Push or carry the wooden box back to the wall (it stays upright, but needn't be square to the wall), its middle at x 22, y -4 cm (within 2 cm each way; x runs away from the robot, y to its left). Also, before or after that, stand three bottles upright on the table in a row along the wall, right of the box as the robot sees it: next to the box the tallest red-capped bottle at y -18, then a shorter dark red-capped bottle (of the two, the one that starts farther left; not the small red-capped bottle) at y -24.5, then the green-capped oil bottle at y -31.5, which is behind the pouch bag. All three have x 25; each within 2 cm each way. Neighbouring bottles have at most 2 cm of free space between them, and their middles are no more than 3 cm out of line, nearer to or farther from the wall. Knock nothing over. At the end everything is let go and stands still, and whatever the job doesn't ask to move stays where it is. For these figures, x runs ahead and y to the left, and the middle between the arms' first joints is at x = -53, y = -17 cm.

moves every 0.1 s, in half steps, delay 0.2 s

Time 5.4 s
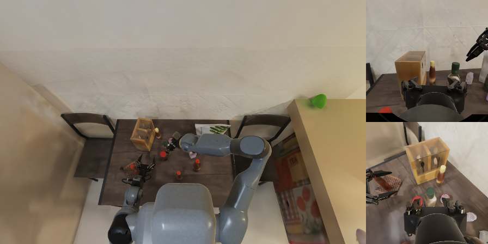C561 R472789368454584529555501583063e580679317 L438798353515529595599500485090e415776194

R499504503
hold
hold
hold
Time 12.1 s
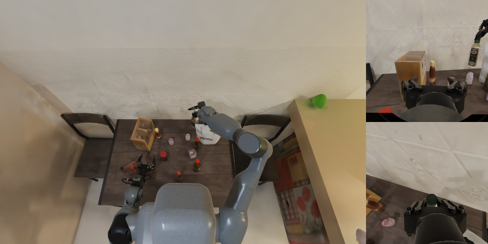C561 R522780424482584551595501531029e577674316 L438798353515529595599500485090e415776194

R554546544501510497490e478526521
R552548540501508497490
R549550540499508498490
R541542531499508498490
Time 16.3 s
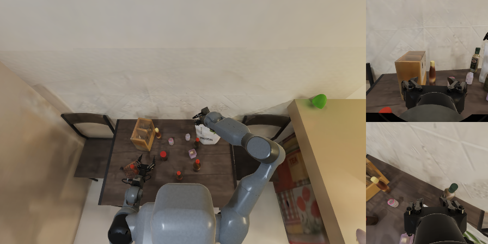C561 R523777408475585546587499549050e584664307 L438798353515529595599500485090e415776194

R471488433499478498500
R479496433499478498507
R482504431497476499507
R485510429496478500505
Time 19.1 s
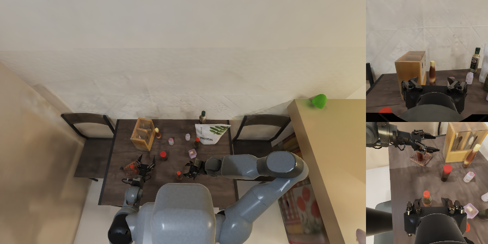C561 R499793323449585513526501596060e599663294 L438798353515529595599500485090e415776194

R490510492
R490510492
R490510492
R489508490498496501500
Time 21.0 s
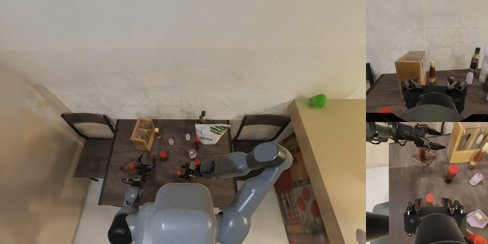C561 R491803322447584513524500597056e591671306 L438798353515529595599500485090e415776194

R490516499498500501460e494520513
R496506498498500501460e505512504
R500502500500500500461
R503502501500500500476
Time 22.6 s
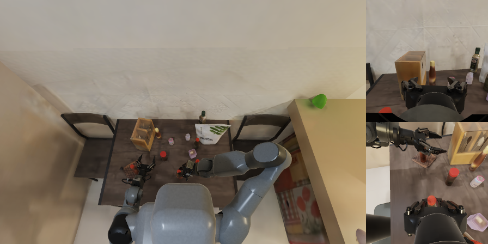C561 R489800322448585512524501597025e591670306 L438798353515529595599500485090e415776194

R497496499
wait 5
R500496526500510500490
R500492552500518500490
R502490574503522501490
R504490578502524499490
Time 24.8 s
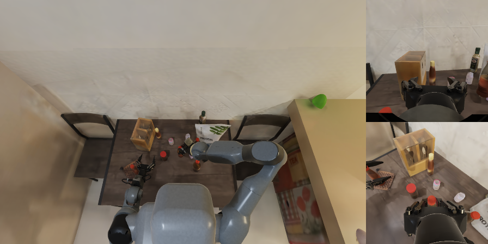C561 R491790362459584536567501574025e589671308 L438798353515529595599500485090e415776194

R507490548502514499490
R507490545501514497490
R515486557499522498490
R515478576502524499490
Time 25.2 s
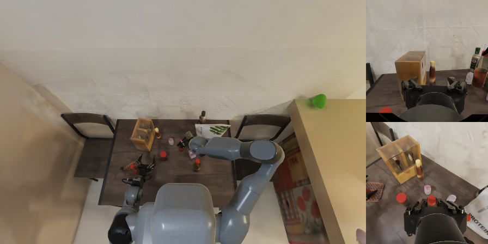C561 R494788373465584541577501564025e587672310 L438798353515529595599500485090e415776194

R508488547500514500490
R509490544500516500490e492510510
R517488556499522498490
R517480572500524500490
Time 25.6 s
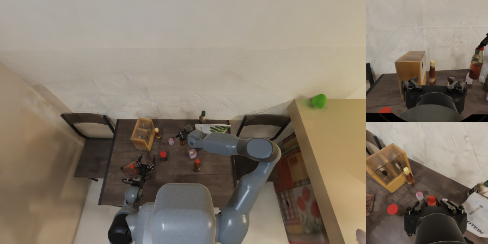C561 R496784384471584546585501553025e584671311 L438798353515529595599500485090e415776194

R510488546500514500490
R513494546502516499490
R519496556499522498490
R523490573500524500490
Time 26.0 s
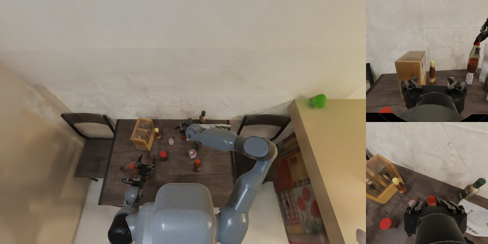C561 R499781395477584549591501540025e582673313 L438798353515529595599500485090e415776194

R513494546500514500490e491520515
R516504544501514497490e492528517
R523510554500520500490
R531510571500524500490
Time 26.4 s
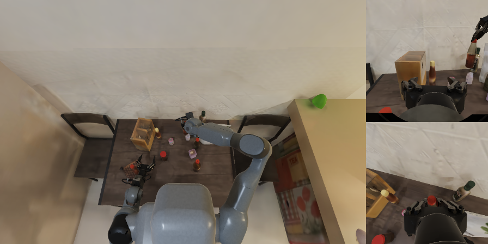C561 R503779406484584552596501528025e578675316 L438798353515529595599500485090e415776194

R516506544500514500490
R519516540499510498490e492538517
R526526548497514499490e492552521
R537534562498520501490
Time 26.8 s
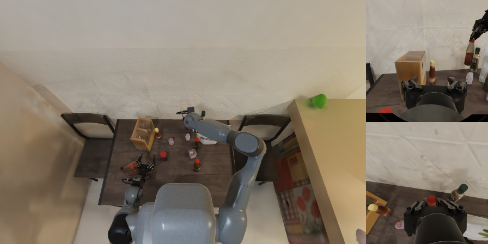C561 R508780417491584554599501516025e575680320 L438798353515529595599500485090e415776194

R522524538500512500490
R519532530499508498490
R528542537499510498490e492550514
R538552545499512498490e492560517
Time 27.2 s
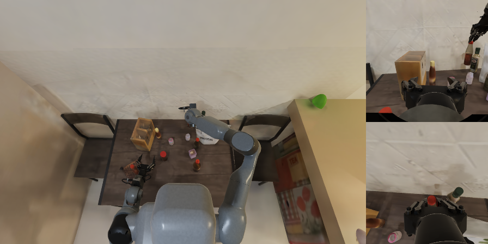C561 R513785426495584554600501507025e573688323 L438798353515529595599500485090e415776194

R535556540498512501490
R533556541500510500490
R524544530500508500490
R521540522499506498490
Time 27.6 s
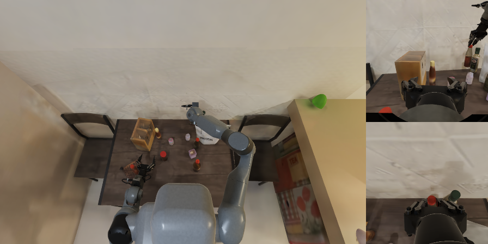C561 R520793435499584554600501499025e571696326 L438798353515529595599500485090e415776194

R515536519499506498490
R515536516e490540506
R508526509e498534504
R504526502
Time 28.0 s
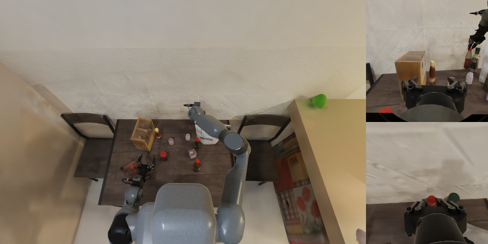C561 R524800440502584555600501495025e568702328 L438798353515529595599500485090e415776194

R504524500
R503522501
R500520500
R500516500
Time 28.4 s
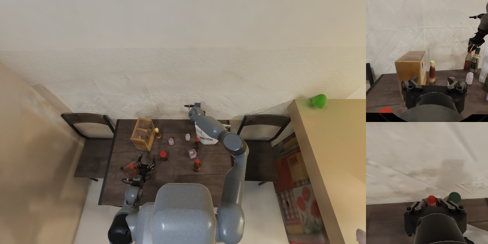C561 R524804440502584554600501494025e567707328 L438798353515529595599500485090e415776194

R502516499
R500516500
R502516499
R500512500500502500520
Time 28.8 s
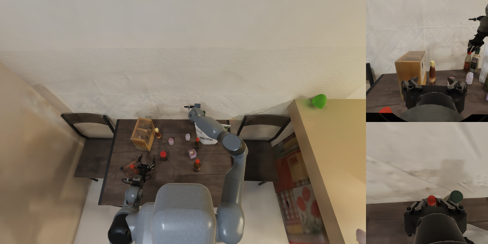C561 R524807440502584554600501494025e567708328 L438798353515529595599500485090e415776194

R500508500500502500520
R500504500499500498518
R500506496497500499506
R500506496
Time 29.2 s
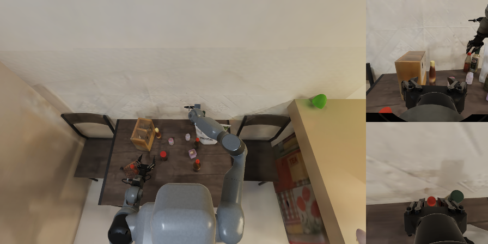C561 R524808441502584555600501493041e566709328 L438798353515529595599500485090e415776194

R501506497
R501506497
R501504497
hold
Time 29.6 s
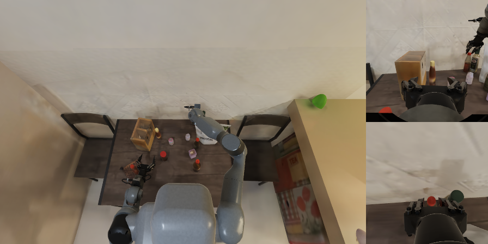C561 R524808441503584554600501493044e566709328 L438798353515529595599500485090e415776194

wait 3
R500478486
R498456471
R494422457503494501500
R493404445503488501500
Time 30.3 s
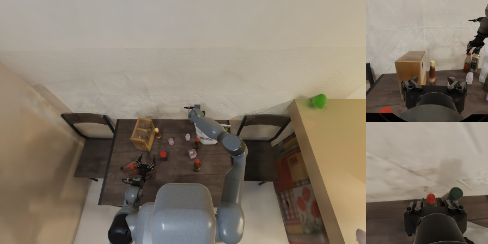C561 R524807438503585553600500493044e568707328 L438798353515529595599500485090e415776194

R492402439502474499500
R490406440501464497500
R495418437501462494506
R496428434504462495506
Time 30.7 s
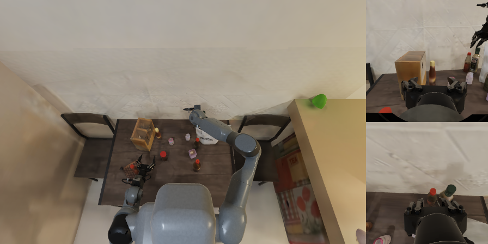C561 R522791426497585553600499507044e580696322 L438798353515529595599500485090e415776194

R499444432504468495508
R506456432504472495505e546446449
R504466438505474497500e535446454
R511470439507478496506
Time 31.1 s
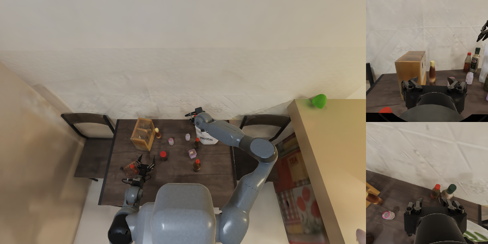C561 R520779412487584552595495532052e592686313 L438798353515529595599500485090e415776194

R512476433507478496505
R510480427507478496500
R508486450505486497500e520464461
R507490448503486501500e516462459
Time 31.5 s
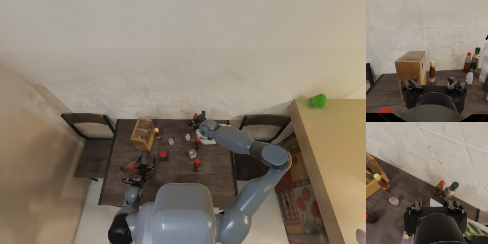C561 R521775399481583553587490548057e599679304 L438798353515529595599500485090e415776194

R511490439503480498500
R513492428503478501500
R508494450501486502500
R511498450499488503505e518478458
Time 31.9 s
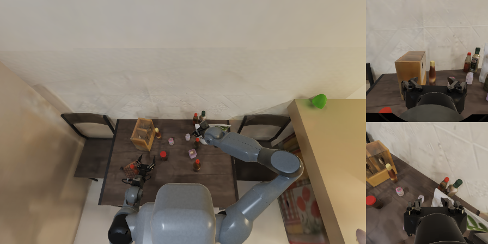C561 R523774387475582552580487558057e605674296 L438798353515529595599500485090e415776194

R510500437499482503505e522474448
R518502427498480501500
R510498453499488503500
R509500451498488504500
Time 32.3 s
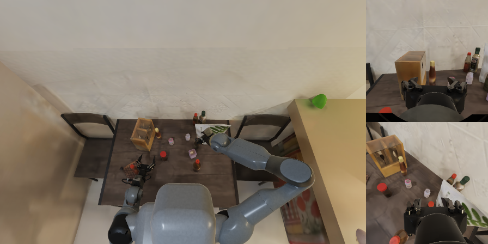C561 R525775375468582547572489568061e611672286 L438798353515529595599500485090e415776194

R510504437497482502500e520488449
R513508428495482503500e518486443
R512502455498488501500
R509502454498488504500
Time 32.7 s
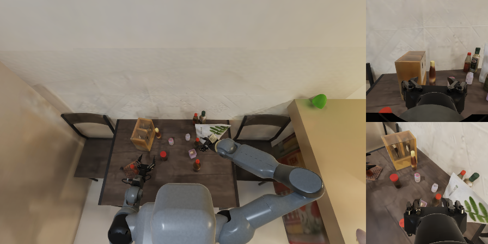C561 R527776363462583541564492576062e616673277 L438798353515529595599500485090e415776194

R508508438495482503500e516496454
R510512427493480504500e514492451
R509504454497488502500
R504508462497490502500
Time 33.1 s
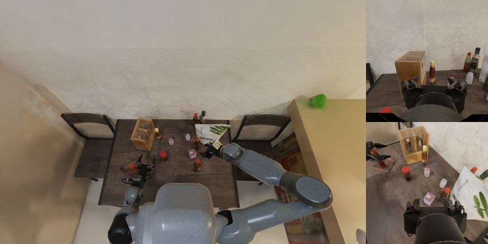C561 R529778352456584533555495583062e619672269 L438798353515529595599500485090e415776194

R501512457497486502500
R500514455497488502500e499490484
R499510465497490502500e495484489
R502508473497492499500
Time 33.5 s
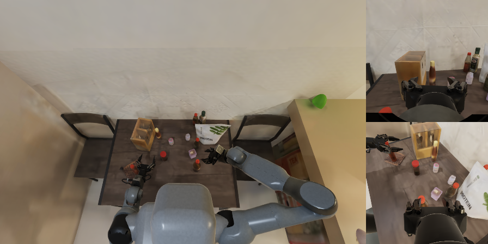C561 R530781343453584527548498588062e621672264 L438798353515529595599500485090e415776194

R498510485500494500500
R492512488
R491514487498496501500
R492512488
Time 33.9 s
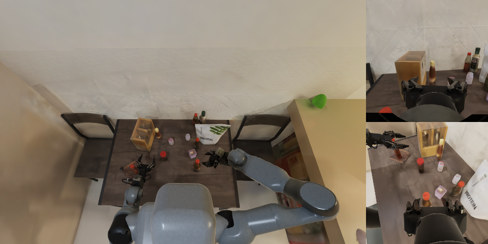C561 R531783339452584524543499590062e620671263 L438798353515529595599500485090e415776194

R494510490498496501500
R492510491
R492510491498496501500
R494506494
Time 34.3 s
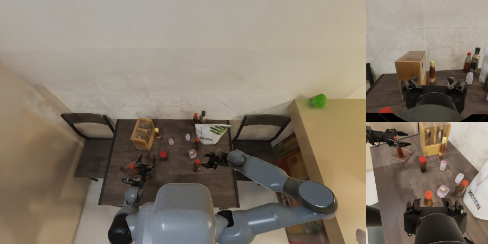C561 R530786337451584522542500591062e620671265 L438798353515529595599500485090e415776194

R498502497
hold
hold
hold
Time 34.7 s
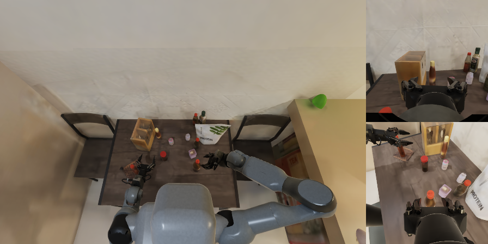C561 R529787336451584521541501591062e620672267 L438798353515529595599500485090e415776194

R484518505501498502496
R474538512
R470554509499498498491
R467556507499498498493
R473546503497498499492
R480536498
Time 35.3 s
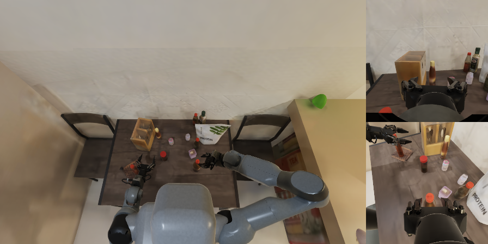C561 R524794339450584522540500592055e618674275 L438798353515529595599500485090e415776194

R489518502500500500460
R494508499500500500460e502510506
R499500498500500500461
R499500498500500500475
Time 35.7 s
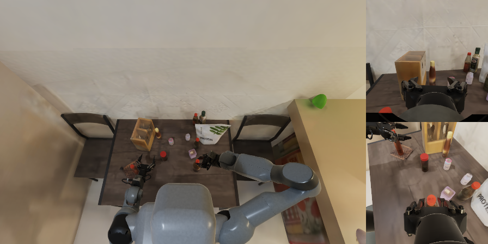C561 R521799339450584521540501592033e615675283 L438798353515529595599500485090e415776194

R499500498500500500475
R499500498500500500475
R499484498
R499470498
R495448503
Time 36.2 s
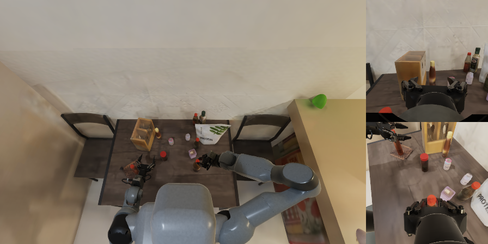C561 R521799339451584521540501592026e616676282 L438798353515529595599500485090e415776194

R497436507
R497454507
R498478508
R498494501
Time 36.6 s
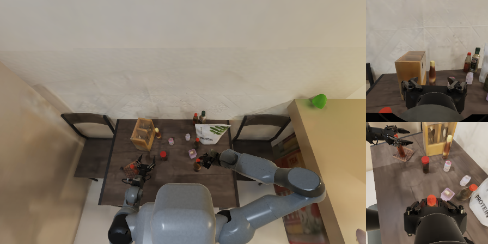C561 R521791339451585520540501592026e617673277 L438798353515529595599500485090e415776194

R498496501
R497496502
R498496504
R498496504
R498496504
R499496503
hold
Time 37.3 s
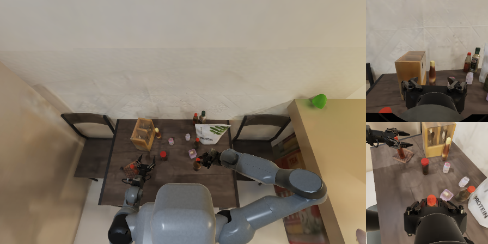C561 R521790339450584521540501592026e617673276 L438798353515529595599500485090e415776194

hold
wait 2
R475504509500506500490
R451506517500514500490
R434508516499516498490
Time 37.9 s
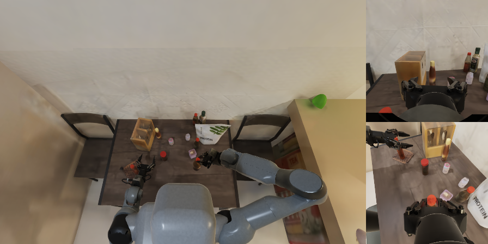C561 R521789340450584522541500591026e616672277 L438798353515529595599500485090e415776194

R428510513497516499490
R427508516497514499490
R430504523499518498490
R434498535501520497490
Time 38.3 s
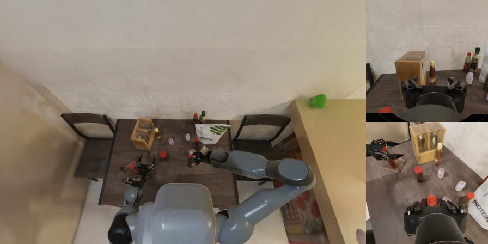C561 R509790346454584529554501584026e609672289 L438798353515529595599500485090e415776194

R434496535499520498490
R458498520500510500490e464508540
R462494526502512499490e465508534
R460488542499524498490
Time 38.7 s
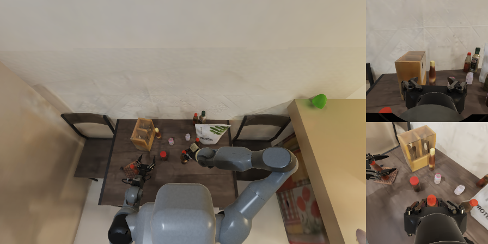C561 R497789353459584535566501575026e597671302 L438798353515529595599500485090e415776194

R450482548500522500490
R456478550502522499490
R466476555502526499490
R469474553502522499490
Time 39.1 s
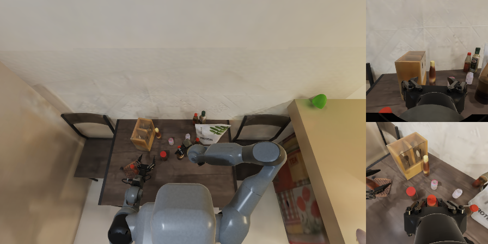C561 R490786361465584541578501563026e589671308 L438798353515529595599500485090e415776194

R478470554500522500490
R484466560500524500490
R485464562503524501490
R489468564502522499490e476522522
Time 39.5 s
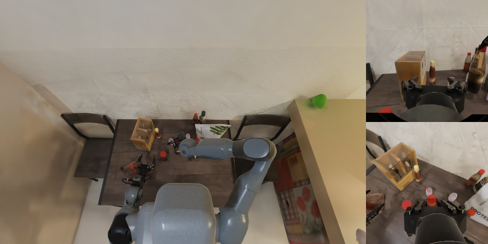C561 R486780372474585546588501547026e580670313 L438798353515529595599500485090e415776194

R491472565502522499490e483534525
R492474569501524502490
R494486542498514501490
R500492545500510500490e494538520
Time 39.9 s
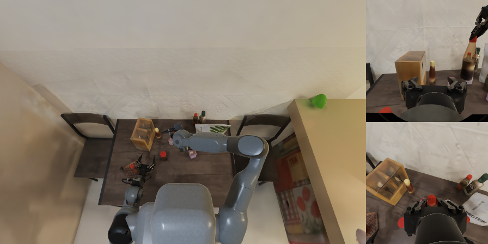C561 R485774386482584551595501531026e575673317 L438798353515529595599500485090e415776194

R509496558499514498490e496552524
R511496573498518501490
R504496547500512500490
R507504545500506500490e498544515
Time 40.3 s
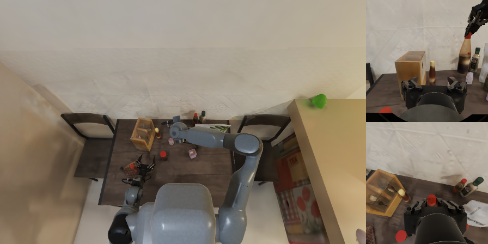C561 R486771397488584553598501521026e573679320 L438798353515529595599500485090e415776194

R514514555500504500490e503558519
R527520568499510503490
R518514543500506500490
R517518541
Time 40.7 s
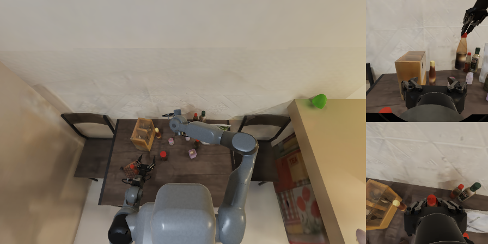C561 R489772408491584554599501516026e571686323 L438798353515529595599500485090e415776194

R521528548e499540510
R538536559e499544510
R524528537
R524528534497498499490
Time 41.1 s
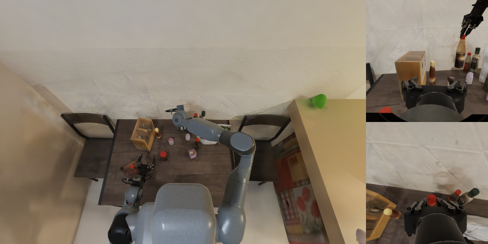C561 R493775418491584554599501515026e571691325 L438798353515529595599500485090e415776194

R526534545499494498490
R540540555
R525528532
R521530529499496498490
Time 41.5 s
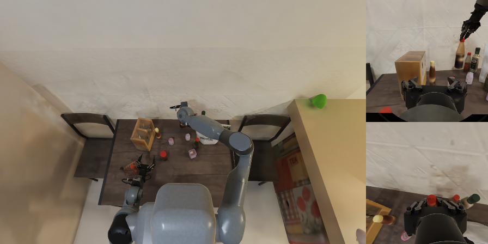C561 R499781427490584554599501516026e570696326 L438798353515529595599500485090e415776194

R521536541500494500490e481508507
R530538540e478506507
R529534534500498496490
R515532528
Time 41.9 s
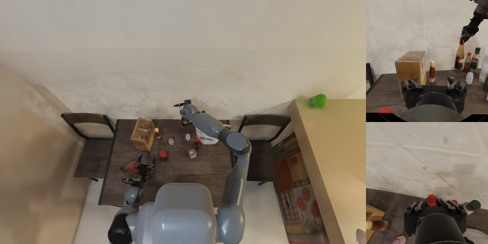C561 R503787435488584553598502518026e568698327 L438798353515529595599500485090e415776194

R515532524
R509522513
R502520503
R500522500e489498502
